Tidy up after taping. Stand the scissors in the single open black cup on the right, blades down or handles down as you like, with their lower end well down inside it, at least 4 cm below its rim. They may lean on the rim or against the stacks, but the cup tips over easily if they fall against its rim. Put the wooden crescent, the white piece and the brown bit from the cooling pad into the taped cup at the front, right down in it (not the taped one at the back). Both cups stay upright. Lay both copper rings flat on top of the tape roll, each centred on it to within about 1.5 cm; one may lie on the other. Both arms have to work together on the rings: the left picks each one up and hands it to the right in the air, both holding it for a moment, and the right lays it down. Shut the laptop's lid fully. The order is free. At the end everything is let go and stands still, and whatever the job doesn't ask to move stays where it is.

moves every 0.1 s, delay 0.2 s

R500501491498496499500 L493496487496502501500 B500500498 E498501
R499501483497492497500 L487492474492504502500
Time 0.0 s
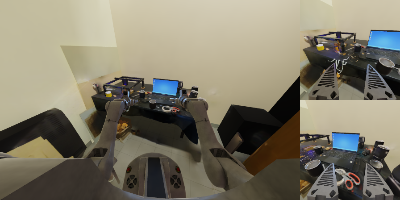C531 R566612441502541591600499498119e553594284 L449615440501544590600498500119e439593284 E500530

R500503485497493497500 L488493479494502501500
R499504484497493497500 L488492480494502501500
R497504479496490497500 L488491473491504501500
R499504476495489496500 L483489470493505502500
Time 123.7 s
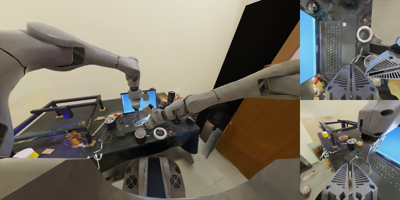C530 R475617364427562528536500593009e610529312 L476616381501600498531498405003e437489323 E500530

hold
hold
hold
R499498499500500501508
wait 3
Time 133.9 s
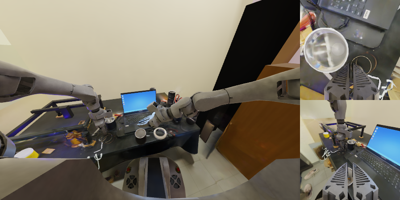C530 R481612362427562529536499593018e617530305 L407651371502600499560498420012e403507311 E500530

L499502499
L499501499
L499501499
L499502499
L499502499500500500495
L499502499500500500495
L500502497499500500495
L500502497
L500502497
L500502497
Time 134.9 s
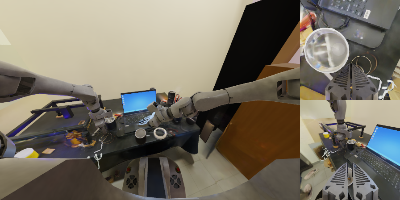C530 R481612362427562529536499593018e617530305 L407651372502600499559498420001e403507311 E500530

L500502497
L499502497
L499502497
L499502497
L499502497
L499502497
L499502497
L499502497
L499502497
L499498497499500500513
L499495497499500500513
L499493497500500500509
L497491498
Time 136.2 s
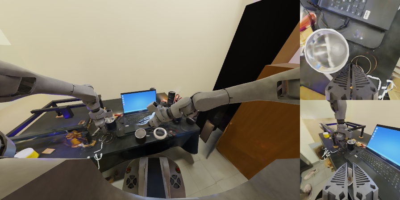C530 R481612362427562529536499593018e617530305 L407650371502600499559498419007e403507311 E500530

L495494499
L495498500
L495500498
L495499498
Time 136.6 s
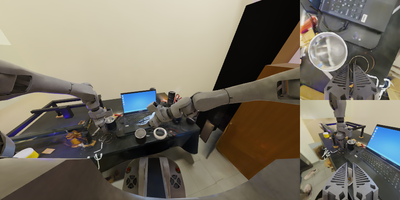C530 R481612362427562529536499593018e617530305 L408648371503600499559498419012e402505310 E500530

L495500498
L495500499
L495500499
L495500498
L495500498
L495500498
L495500498
L495500498
L495500498
L496500499
L498499500
hold
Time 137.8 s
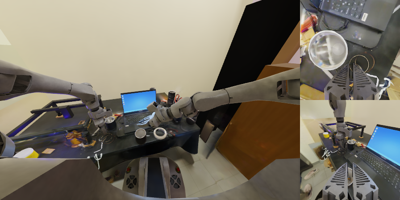C530 R481612362427562529536499593018e617530305 L407648371503600499559498420012e402505310 E500530

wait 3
L497502501499497501500
L496503502499493501500
L499506500500494500500
L500508499
L502507498
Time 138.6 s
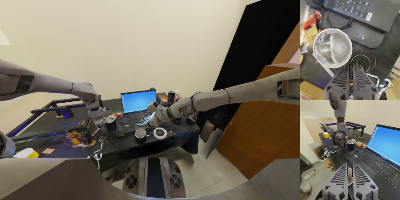C530 R481612362427562529536499593018e617530305 L406648372501600499563498423012e403506311 E500530

L502506499
L503506500
L504504501
L505502501
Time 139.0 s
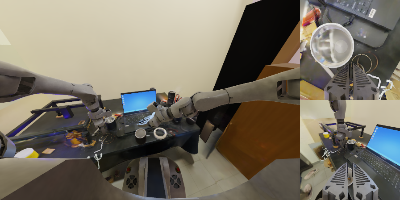C530 R481612362427562529536499593018e617530305 L405650371501600499565499424012e403507311 E500530

L505502501
L505502501
L505502501
L505502501
L505502501
L504501501
L504501501
L504501500
L504501500
L504501501
L504501501
L504502500
L504502500
L503502500
L503502500
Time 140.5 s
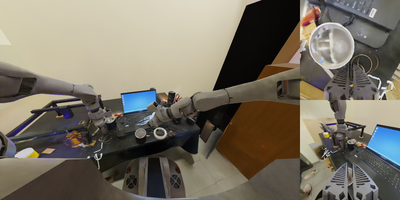C530 R481612362427562529536499593018e617530305 L405651372501600499565499424012e403508311 E500530

L503502500
L503502500
L503502500
L503502500
L503502500
L503502500
L503502500
L503502500
L503502500
L503502500
L503502500
L503502500499500500495
L503502500499500500495
L503502500500500499495
L502502499
L502501499
L503501499
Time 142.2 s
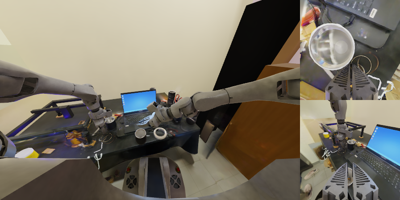C530 R481612362427562529536499593018e617530305 L405651372501600499565498424003e404508312 E500530

L503501499
L503501499500500500509
L503501499
L503501499
L503501499
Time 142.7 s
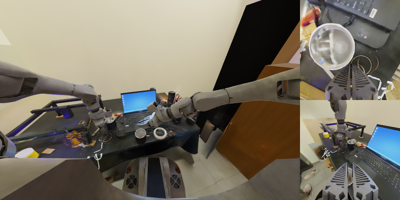C530 R481612362427562529536499593018e617530305 L405651372501600499565499424003e403508312 E500530

L503501499
L503501499
L503501499
L503501499
L503491499
L503481499
L500463500
L499451501
